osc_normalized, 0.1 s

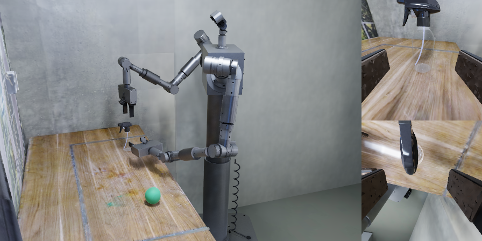R 547 -122 226, 0 0 -100, 55 -83 0, 71. L 491 10 93, 54 -84 -8, -84 -54 0, 78. Base. Camera 294 1855 899, -3 -94 -34, -100 3 0

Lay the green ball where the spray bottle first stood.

[-0.018, -0.083, 0.052, 0.000, 0.000, 0.000, -0.96, -0.070, 0.143, 0.034, 0.027, 0.030, 0.031, -1.00, 0.000, 0.000, 0.000]
